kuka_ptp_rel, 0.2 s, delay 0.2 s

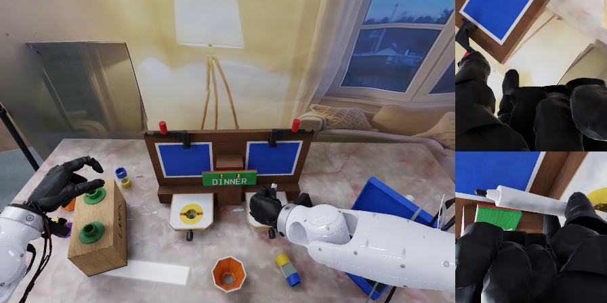R joints -27 -39 -12 -103 -111 -2 10, 492 -115 123, 60 -31 -73, -46 -89 1, 9, tips -8 -138 176, -7 -160 176, -18 -134 104, -4 -136 98, 14 -135 95. L joints 114 -52 -106 -109 11 -10 1, 452 306 272, 41 -91 2, 91 41 0, 24, tips 11 137 194, 11 171 182, 1 131 108, 14 131 99, 30 132 94. Camera 84 -9 723, 71 2 -70, 3 -100 0

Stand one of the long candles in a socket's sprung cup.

R: PTP_REL {A1 -0.18, A2 -0.11, A3 -0.05, A4 0.19, A5 -0.16, A6 0.32, A7 0.06}
R: GRIP(34.5)
R: SET_thumb({thumb_x -1.7, thumb_y 1.7, thumb_z 1.0})
R: SET_index({index_x -1.4, index_y -2.8, index_z 1.9})
L: GRIP(25.2)
